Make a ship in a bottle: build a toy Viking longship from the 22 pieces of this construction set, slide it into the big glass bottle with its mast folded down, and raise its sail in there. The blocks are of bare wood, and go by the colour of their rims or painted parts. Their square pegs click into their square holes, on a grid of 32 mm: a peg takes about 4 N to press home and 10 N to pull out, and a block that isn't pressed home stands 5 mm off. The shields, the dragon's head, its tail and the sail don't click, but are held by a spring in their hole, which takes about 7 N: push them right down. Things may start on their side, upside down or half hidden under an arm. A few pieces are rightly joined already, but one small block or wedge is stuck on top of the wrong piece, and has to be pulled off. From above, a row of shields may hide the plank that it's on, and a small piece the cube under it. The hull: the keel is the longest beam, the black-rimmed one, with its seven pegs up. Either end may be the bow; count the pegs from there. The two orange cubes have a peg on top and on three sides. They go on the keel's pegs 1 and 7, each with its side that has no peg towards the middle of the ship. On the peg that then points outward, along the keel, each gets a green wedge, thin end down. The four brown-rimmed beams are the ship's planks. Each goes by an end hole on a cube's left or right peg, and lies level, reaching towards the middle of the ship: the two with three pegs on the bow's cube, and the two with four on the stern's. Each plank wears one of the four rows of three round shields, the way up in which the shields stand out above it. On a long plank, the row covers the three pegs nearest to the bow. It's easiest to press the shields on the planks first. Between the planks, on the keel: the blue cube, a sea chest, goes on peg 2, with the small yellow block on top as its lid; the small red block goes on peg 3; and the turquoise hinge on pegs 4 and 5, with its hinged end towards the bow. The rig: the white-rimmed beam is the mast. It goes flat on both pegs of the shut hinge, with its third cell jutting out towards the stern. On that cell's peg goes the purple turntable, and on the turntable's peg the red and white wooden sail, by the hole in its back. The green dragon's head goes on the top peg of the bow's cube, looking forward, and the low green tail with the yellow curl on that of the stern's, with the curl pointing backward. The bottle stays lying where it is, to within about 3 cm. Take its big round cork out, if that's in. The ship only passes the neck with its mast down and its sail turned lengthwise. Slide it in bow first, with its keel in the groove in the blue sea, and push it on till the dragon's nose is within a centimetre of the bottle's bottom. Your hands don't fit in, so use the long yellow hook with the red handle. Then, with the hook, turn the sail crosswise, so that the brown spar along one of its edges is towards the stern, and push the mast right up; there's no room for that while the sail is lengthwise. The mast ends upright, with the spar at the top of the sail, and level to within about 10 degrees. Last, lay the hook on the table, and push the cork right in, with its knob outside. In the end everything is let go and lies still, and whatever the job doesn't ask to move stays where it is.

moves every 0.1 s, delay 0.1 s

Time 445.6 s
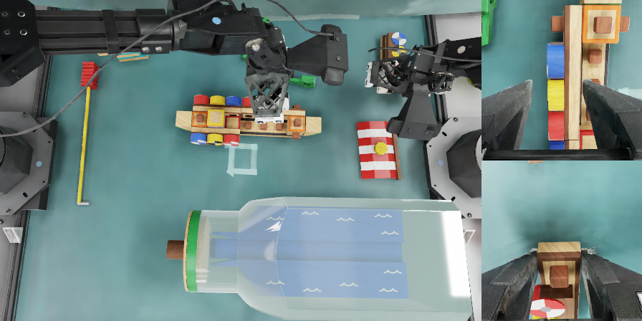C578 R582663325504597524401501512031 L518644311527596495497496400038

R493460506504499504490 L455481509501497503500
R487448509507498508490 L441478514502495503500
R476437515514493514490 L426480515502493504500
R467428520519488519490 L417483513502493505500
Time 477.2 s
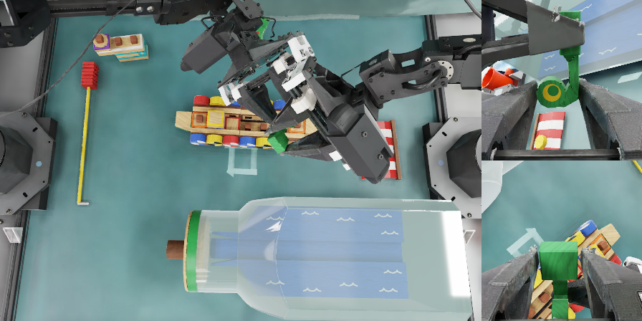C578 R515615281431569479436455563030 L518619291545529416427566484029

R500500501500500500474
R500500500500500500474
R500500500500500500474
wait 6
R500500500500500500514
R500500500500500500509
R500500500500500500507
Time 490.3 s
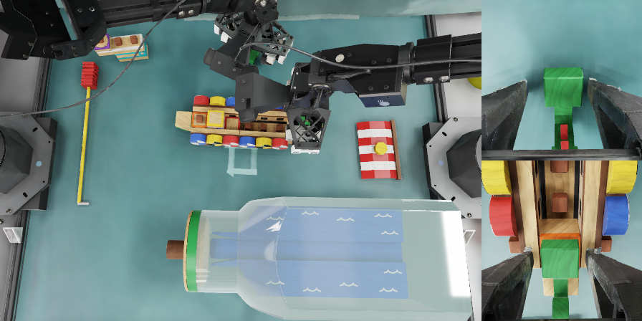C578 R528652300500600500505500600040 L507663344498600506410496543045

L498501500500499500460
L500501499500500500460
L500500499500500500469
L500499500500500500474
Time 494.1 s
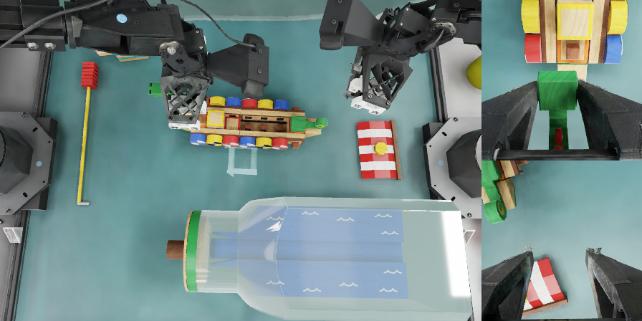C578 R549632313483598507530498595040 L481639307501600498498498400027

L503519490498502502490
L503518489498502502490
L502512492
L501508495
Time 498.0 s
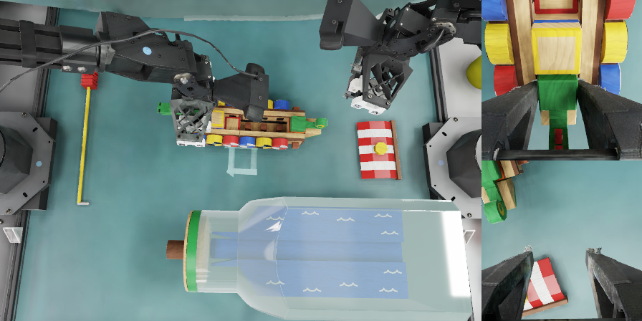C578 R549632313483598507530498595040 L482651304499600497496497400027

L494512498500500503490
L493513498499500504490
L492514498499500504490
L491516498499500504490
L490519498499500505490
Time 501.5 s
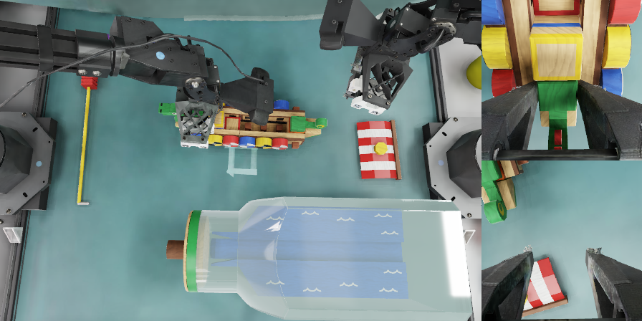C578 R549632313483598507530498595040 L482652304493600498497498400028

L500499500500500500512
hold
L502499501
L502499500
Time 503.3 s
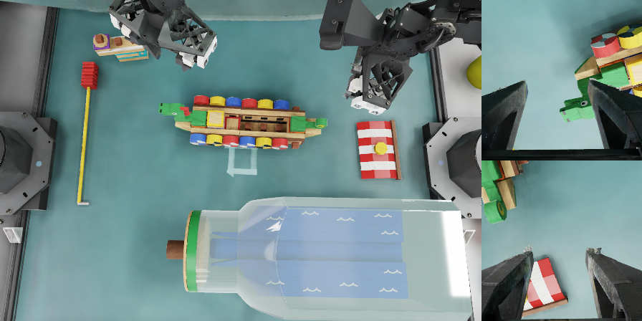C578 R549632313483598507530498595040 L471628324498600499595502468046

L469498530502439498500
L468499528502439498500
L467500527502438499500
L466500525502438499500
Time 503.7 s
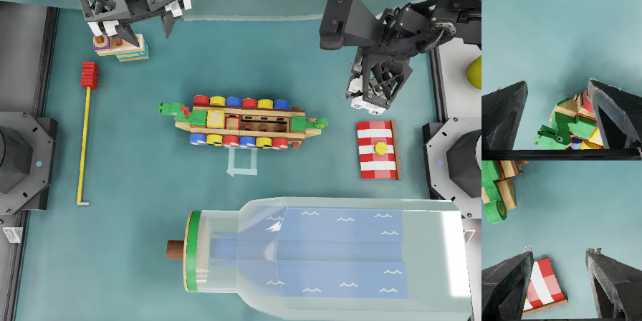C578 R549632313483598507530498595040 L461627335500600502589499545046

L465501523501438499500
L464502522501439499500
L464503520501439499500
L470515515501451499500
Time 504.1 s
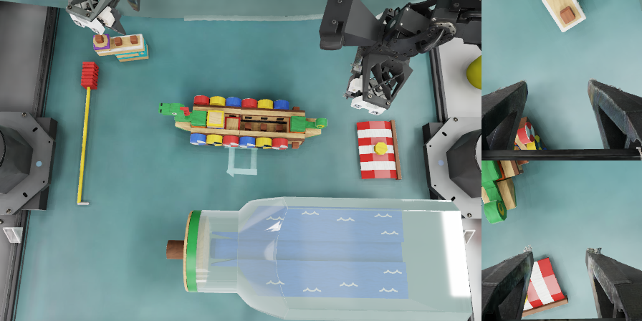C578 R549632313483598507530498595040 L449627343500600504530496595046

L475528511500462500500
L484536505499479501500
L490539501499491501500
L493534499498497502500
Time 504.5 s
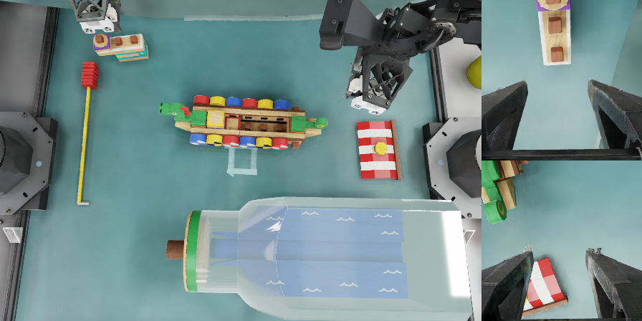C578 R549632313483598507530498595040 L443635347501600506488494599046

L494528498497497502500
L494522498497497502500
L493519499497497501500
L493515499497498502500
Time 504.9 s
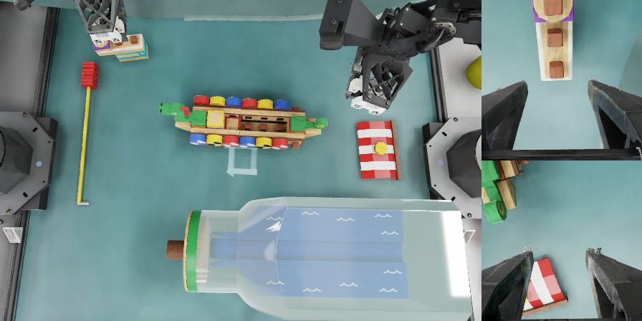C578 R549632313483598507530498595040 L443642347501600506486494599046

L493510499497498502500
L493508497497499502500
L494507497498499502500
L493507498498499502500
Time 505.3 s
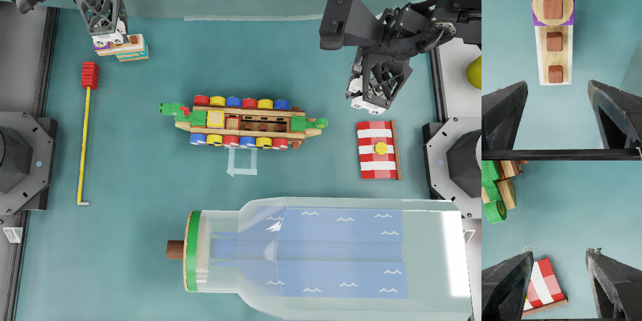C578 R549632313483598507530498595040 L443643347502600505485495599046

L494507497498499502500
L495506498
L497504499
L498501500
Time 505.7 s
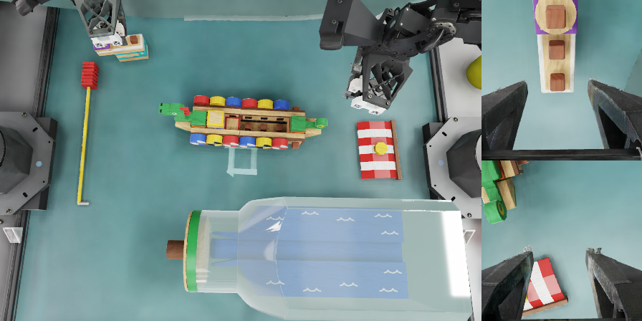C578 R549632313483598507530498595040 L441645347500600504485496599046

hold
hold
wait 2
L500515500
L500530500
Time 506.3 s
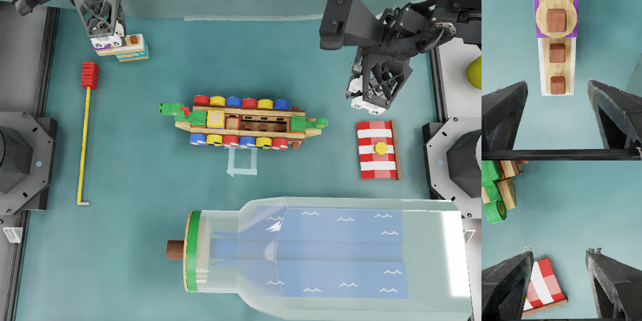C578 R549632313483598507530498595040 L441646347499600503484496599046

L500532500
L500527499
L500515500
L500507500
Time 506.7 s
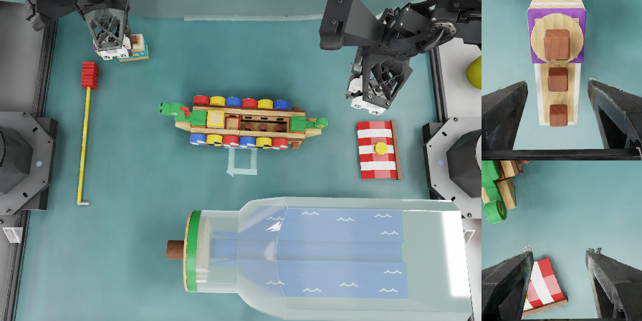C578 R549632313483598507530498595040 L441655347500600504484496599046

L500502500
hold
hold
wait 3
L500500499499500500460
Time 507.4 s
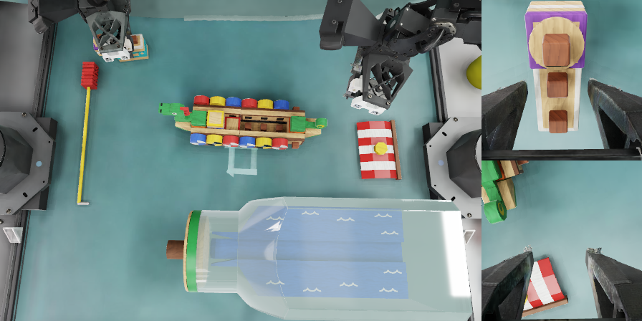C578 R549632313483598507530498595040 L441656347500600504484496599046

L500500500499500500460
L500500500499499500468
L500500500500500500471
L500500500500500500471
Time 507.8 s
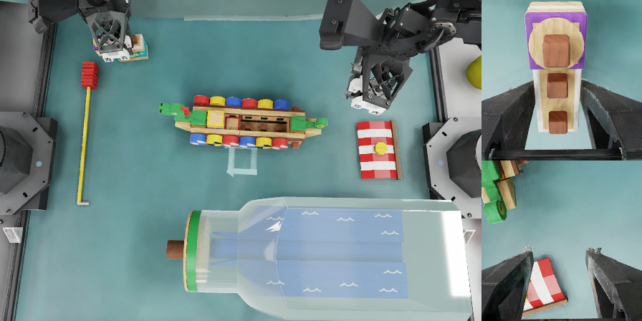C578 R549632313483598507530498595040 L441656347500600504484496599031

L500500500500500500471
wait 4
R506492498 L501487501
R511485495 L502474501
R520475491 L514454505505510496490
R524470489 L526439510510519492490
R528469487500501500500 L539429510515532488490
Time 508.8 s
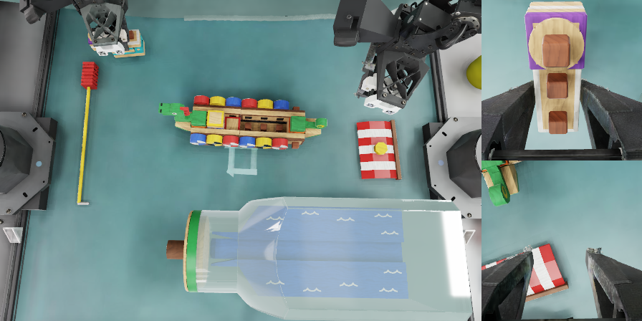C578 R553627311483598507531498595040 L441649347500600503490497599031

R529471487 L549424507519541487490
R527478487499502499500 L554420501522547487490
R523484488 L554419495523549488490
R514492492 L550422485522553493490
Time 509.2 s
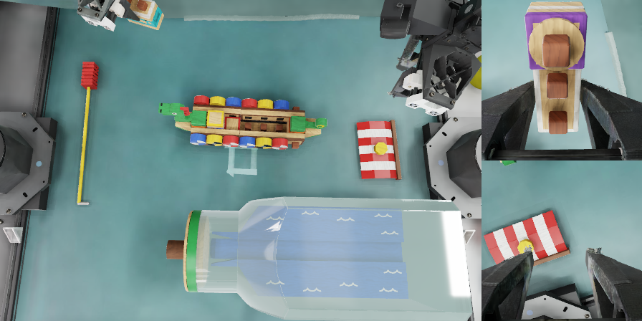C578 R562617307482598508532498595040 L456626349518597517538477590031

R506498496 L548426478522557497490
R502501498 L544437469519560502490
R501502498 L539448463516561505490
R501501498 L536464459513561509490
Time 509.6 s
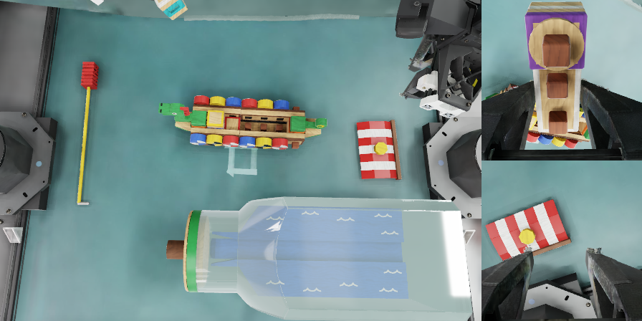C578 R565615306483598507533499595040 L473604339532593518590464526031

R500501499 L534477458511561512490
L537492458509561513490
L540501459508561513490
L546517461507560512490
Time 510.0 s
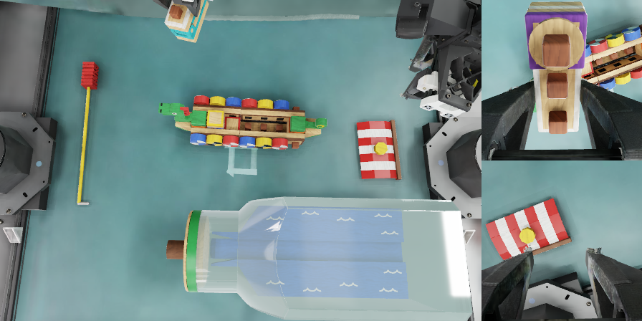C578 R565615306483598507533499594040 L483602327525597507589480459031

L550529462505560511490
L551542463504556509490
L550548464502551507490
L542546467501543505490
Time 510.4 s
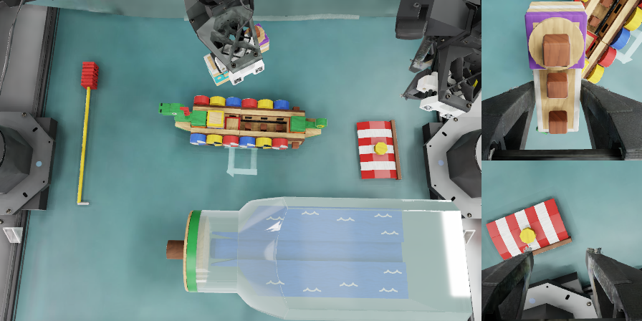C578 R565616306483598507533499595040 L499617313509600498540494409031

L535542470501536503490
L524533479501523500490
L517526487501513498490
L512516493501506497490
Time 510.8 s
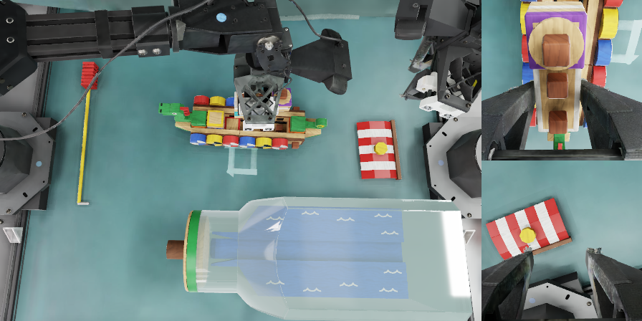C578 R565616306483598507533499595040 L508635304499600495502495400031

L508513495501504498490
L505510494501503498490
L504509493502503498490
L504503493501503498490
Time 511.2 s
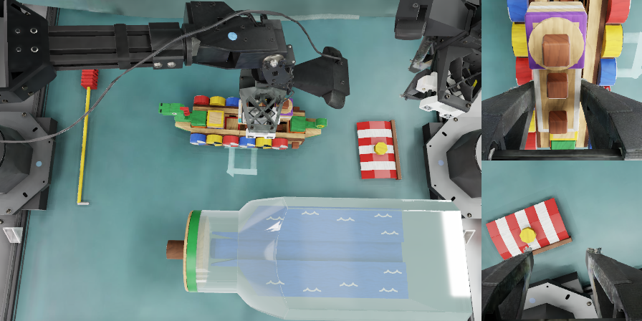C578 R565616306483598507533499595040 L509642304498600496499496400031

L505497493501503498490
L505492494501502497490
L505492494501502497490
L505492494501502497490
L505492494500502497490
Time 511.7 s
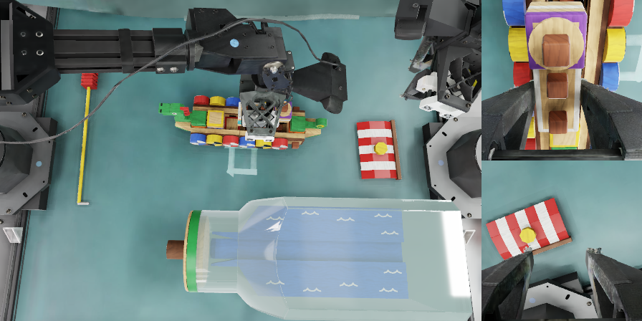C578 R565616306483598507533499595040 L509644304497600497498497400031

L504493495
L504493496
L503493496
L503493497
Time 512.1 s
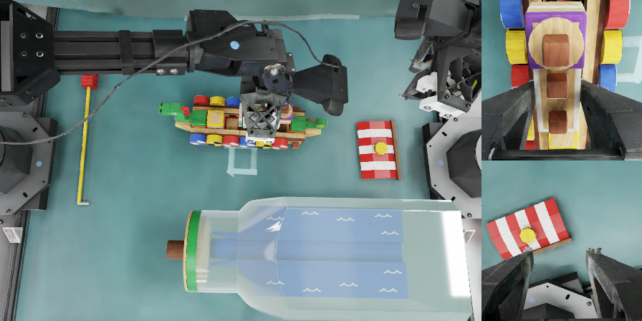C578 R565616306483598507533499595040 L510644303498600497497497400031

L501493501
L501493503
L501493503
L500495504
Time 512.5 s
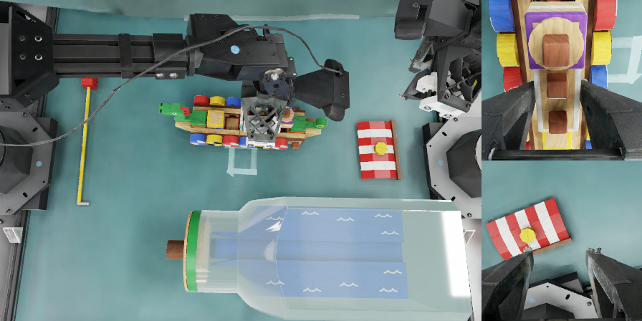C578 R565616306483598507533499595040 L510644301499600496496496400031

L500498503
L500499502
L500499502
L501499503
L501499502
hold
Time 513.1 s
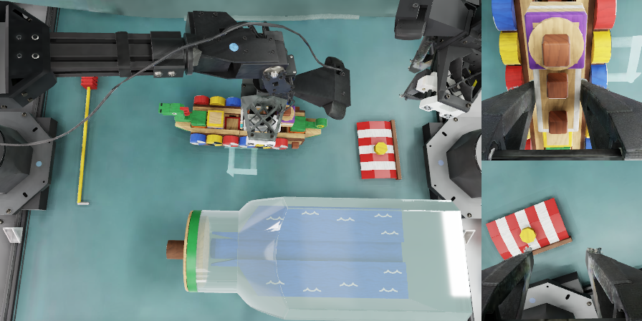C578 R565616306483598507533499595040 L510643302500600497496497400031

hold
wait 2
L499488500500499500490
L499475502500499499490
L499479503
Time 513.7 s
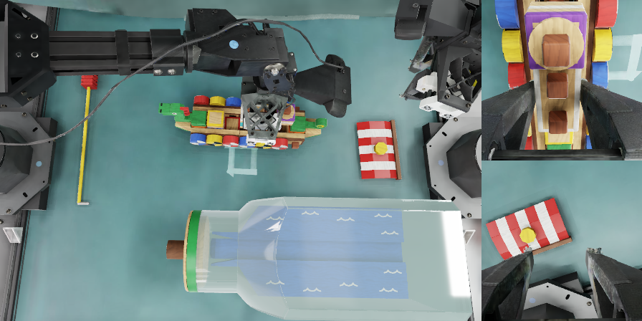C578 R565616306483598507533499595040 L510641302499600496497496400031

L499490503500498497490
L499507501501499499490
L498517498501500501490
L497522495500501503490
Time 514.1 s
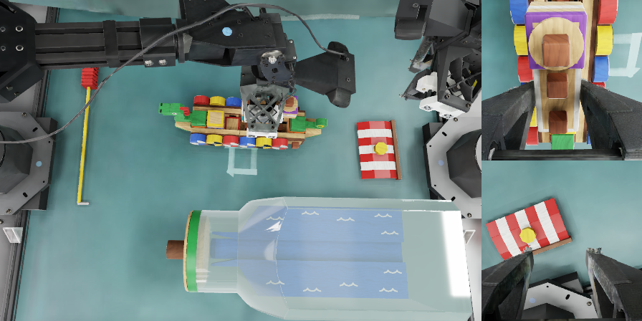C578 R565616306483598507533499595040 L510637303503600497497497400031

L497523494500501504490
L496522494500501504490
L496520494500501504490
L496519494500501504490
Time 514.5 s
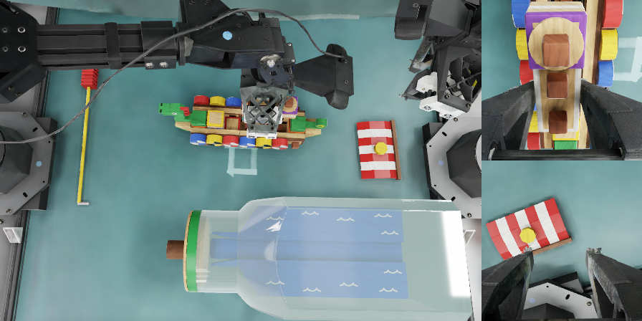C578 R565616306483598507533499595040 L511639304503600498497498400031

L496518493499501505490
L496517493499500505490
L496516493499500504490
L497511494
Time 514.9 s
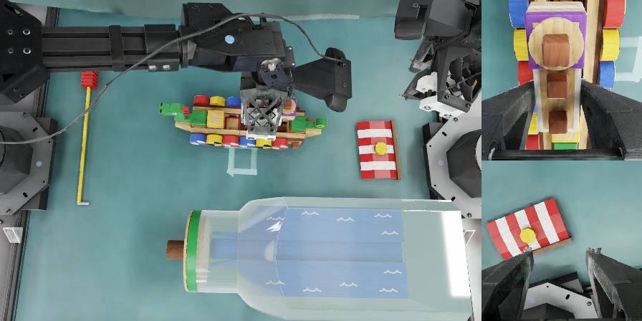C578 R565616306483598507533499595040 L510641303501600498497498400031

L498507497
L498505499
L499502500
hold
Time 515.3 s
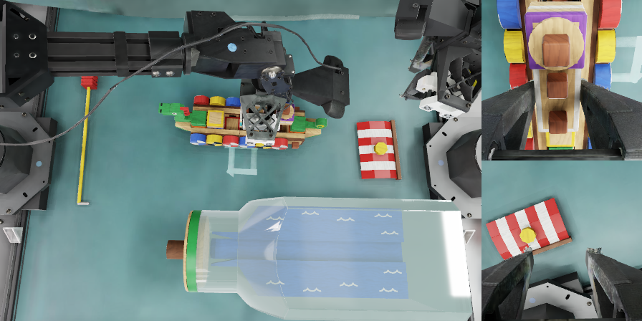C578 R565616306483598507533499595040 L510643302500600498497498400031

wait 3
L500502500
L500504499
L500504499
L500503499
hold
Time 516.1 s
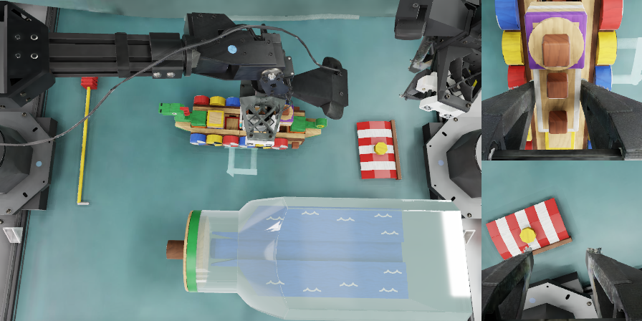C578 R565616306483598507533499595040 L510644302500600498497498400031

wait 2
L500502499
L499503499
L499505499
L500505499
L500507500
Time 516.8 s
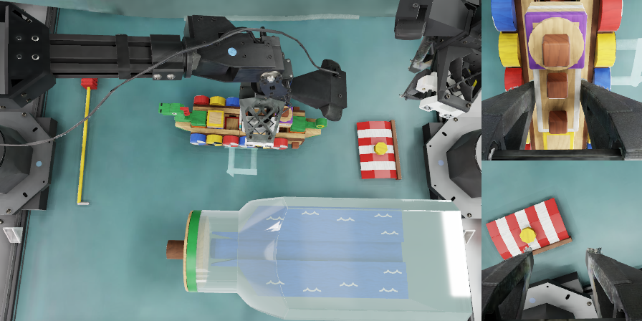C578 R565616306483598507533499595040 L510645302500600498497498400031

L500507500
L499508501
L500508501
L500508500
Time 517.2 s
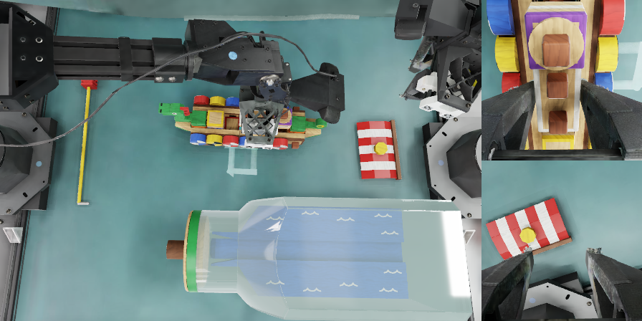C578 R565616306483598507533499595040 L509648302500600498497498400031

L500508500
L499508501500501500490
L497509500
L498508501
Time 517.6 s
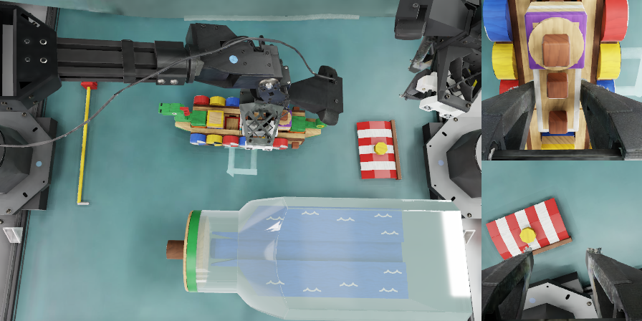C578 R565616306483598507533499595040 L510650302501600498497498400031

L498509500
L498509500500501502490
L498509499
L497511500500501503490
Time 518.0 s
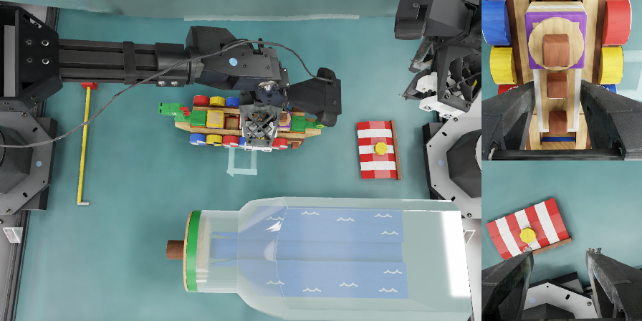C578 R565616306483598507533499595040 L510651302501600498497498400031

L497513499500501503490
L496514499500501504490
L495515499500501504490
L494516500500501504490
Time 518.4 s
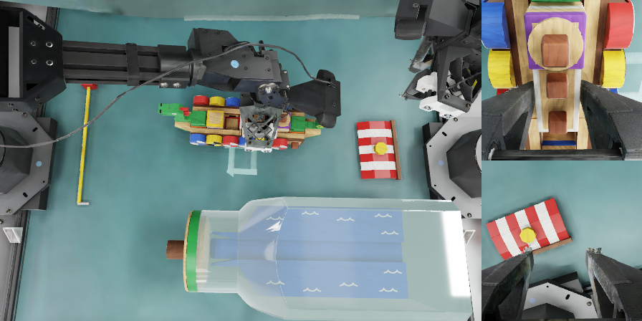C578 R565616306483598507533499595040 L510652302500600498497498400031

L493518498499501504490
L492520498499501505490
L492522498499501505490
L500500500500500500490
L500500500
L498504499
L498504499
R500512494499496498500 L498504499500501501514
R501523487498493496500 L498504499500501501511
R505540476497487493500 L498504499500501501508
R510550470496483490500 L499502499
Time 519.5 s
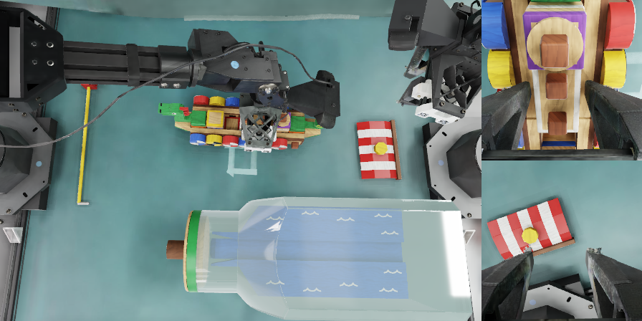C578 R565620304485599505528499596040 L510653302500600498497498400040

R515554468496482490500 L499489500
R519553469497483490500 L500477499
R518545477498487492500 L497458493501508499500
R515539484498491494500 L497441489501515496500
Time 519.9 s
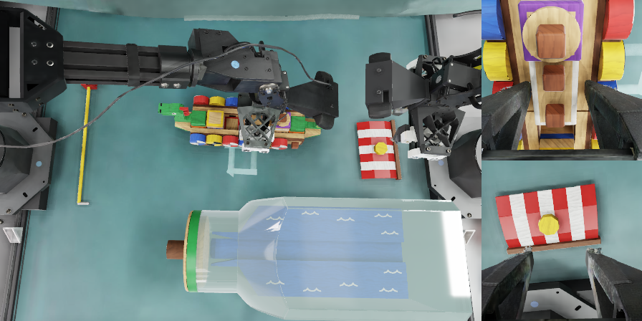C578 R568637293494600500508501600040 L508652301496600498495498400040

R510529492499495496500 L489427476503530492500
R507522496500497497500 L481422466504542490500
R506517498501497498500 L474431458507552489506
R507516498501497497500 L470442454509556489506
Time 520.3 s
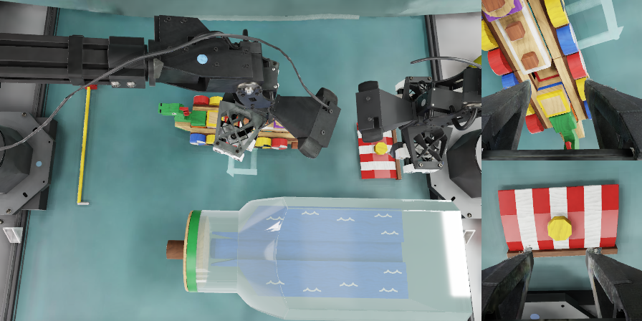C578 R570645290497600499502501600040 L502632292502600501456502410041

R507512499500498498500 L472456455512557489505
R506508499 L475464456514556489500
R506505499 L478473457516556488500
R506504499 L480478457517556488500
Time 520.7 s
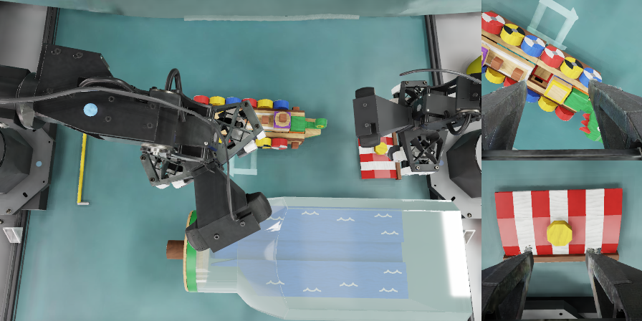C578 R570648290497600499500501600040 L491618276517598509408519465046

R507504499 L480483457518555488500
R507504499 L479484458518555488500
R505503499 L478490459519555488500
R503502500 L477495460521554489500
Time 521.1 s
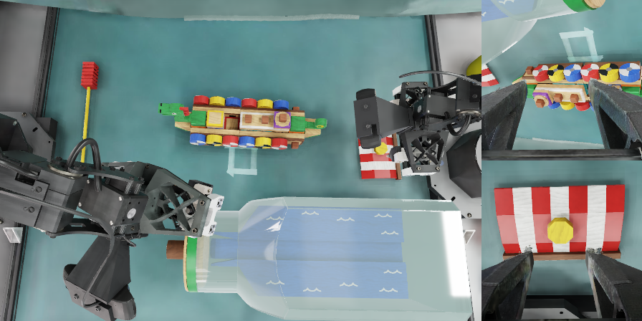C578 R571649290499600499500501600040 L483614260538592510413531539046

L476508462522554491500
L475518464524553493500
L477529472522547497500
L479536478521541500500
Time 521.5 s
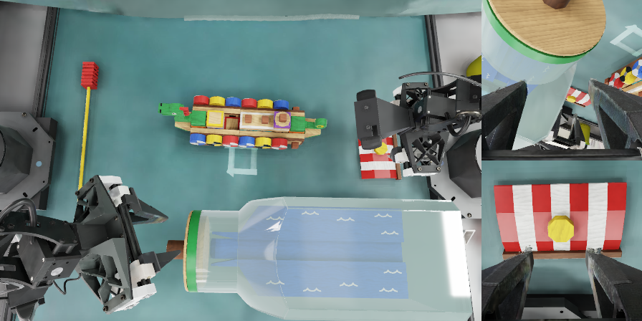C578 R572649290499600499500501600040 L473618247552586504463518591046

L488536487516528501500
L496534492511519501500
L501529497507510502500
L502524501504504502500
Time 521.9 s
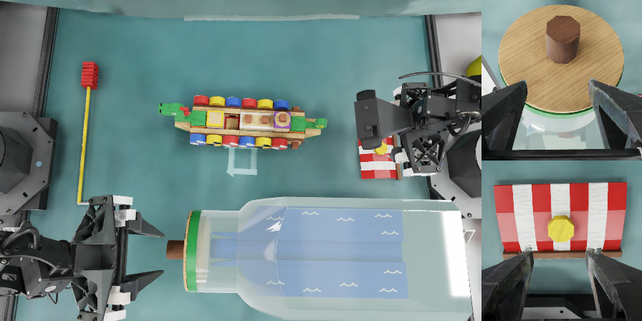C578 R572649290499600499500501600040 L469628243553585501496501600046

L503520503503501502500
L503519504502500502500
L502513504
L502508504
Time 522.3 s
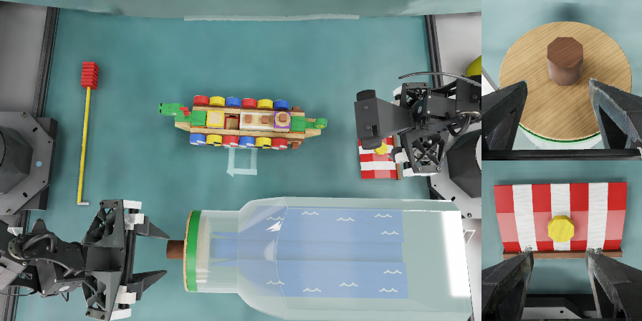C578 R572649290499600499500501600040 L469634242552586501500499600046

L502506505
L502505505
L502505505
L502505505
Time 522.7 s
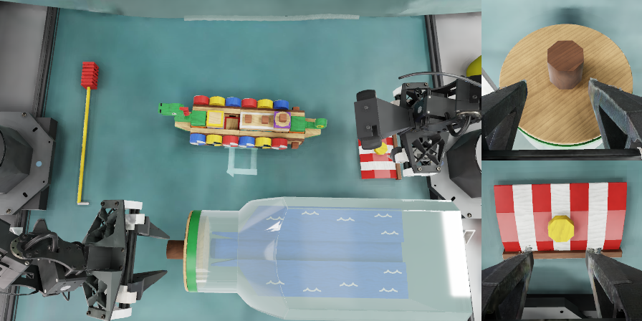C578 R572649290499600499500501600040 L469634242552586501500499600046

L502504504
L501502502
hold
hold
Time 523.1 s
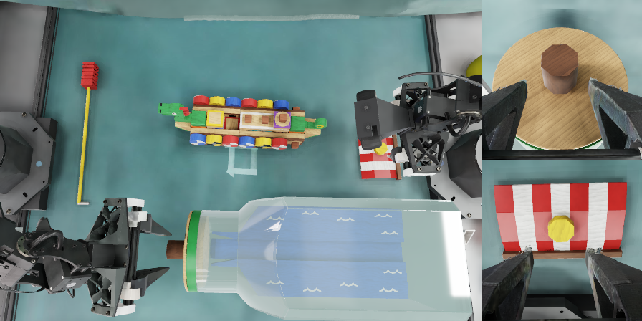C578 R572649290499600499500501600040 L469636243551586502499498600046

hold
R498513501
R497526501501499500500
R498528501
R500525500
R500515500
